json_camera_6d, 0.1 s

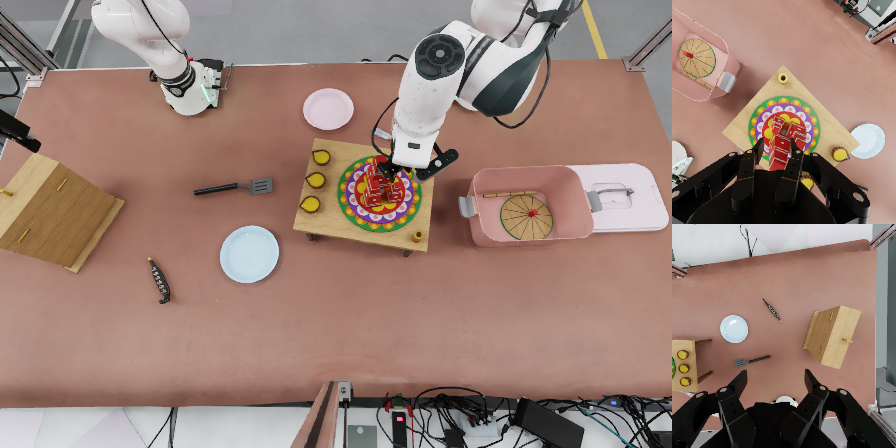R -601 -145 634, 6 34 94, -99 -10 10, 89. L 150 -122 803, 2 33 94, -83 52 -17, 45. Camera 1046, -2 -34 -94
{"right": {"position": [-0.601, -0.145, 0.634], "rotation": [-0.123, 0.934, -0.334, -0.991, -0.096, 0.097], "gripper": 0.089}, "left": {"position": [0.150, -0.122, 0.803], "rotation": [0.550, 0.784, -0.287, -0.835, 0.523, -0.172], "gripper": 0.045}}

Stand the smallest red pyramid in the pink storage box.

{"right": {"position": [-0.601, -0.146, 0.634], "rotation": [-0.123, 0.934, -0.334, -0.991, -0.096, 0.097], "gripper": 0.089}, "left": {"position": [0.156, -0.123, 0.809], "rotation": [0.349, 0.879, -0.326, -0.937, 0.335, -0.099], "gripper": 0.045}}
